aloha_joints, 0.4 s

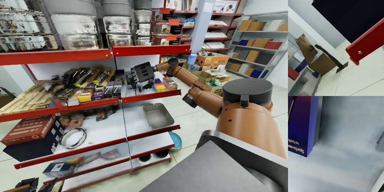R joints 160 -52 61 47 -65 65 -101, 721 -334 38, 39 -20 -90, -69 -71 -14, 52, tips -95 -72 150, -109 -130 150, -80 -143 151, -37 -90 42, -19 -109 35. L joints -74 -79 -148 83 -71 -107 9, 576 519 -345, 86 33 -38, 31 -94 -10, 151, tips -95 46 167, -183 208 114, -159 232 111, -37 91 42, -19 109 34. Torso joints 521. Base. Head -29 34. Camera 82 -26 426, 73 -39 -56, -48 -88 0
[-1.299, -1.378, -2.584, 1.448, -1.245, -1.862, 0.149, 1.00, -0.095, 0.046, 0.167, -0.183, 0.208, 0.114, -0.159, 0.232, 0.111, -0.037, 0.091, 0.042, -0.019, 0.109, 0.034, 2.801, -0.900, 1.058, 0.819, -1.142, 1.132, -1.766, 0.34, -0.095, -0.072, 0.150, -0.109, -0.130, 0.150, -0.080, -0.143, 0.151, -0.037, -0.090, 0.042, -0.019, -0.109, 0.035, 0.521, 0.000, 0.000, 0.000, -0.499, 0.600]

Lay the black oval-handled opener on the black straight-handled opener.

[-1.299, -1.378, -2.584, 1.448, -1.245, -1.862, 0.149, 1.00, -0.095, 0.046, 0.167, -0.183, 0.207, 0.115, -0.159, 0.231, 0.111, -0.037, 0.091, 0.042, -0.019, 0.109, 0.034, 2.797, -0.901, 1.060, 0.821, -1.142, 1.130, -1.767, 0.45, -0.095, -0.070, 0.152, -0.116, -0.141, 0.154, -0.092, -0.160, 0.152, -0.037, -0.091, 0.042, -0.019, -0.109, 0.035, 0.521, 0.000, 0.000, 0.000, -0.496, 0.599]
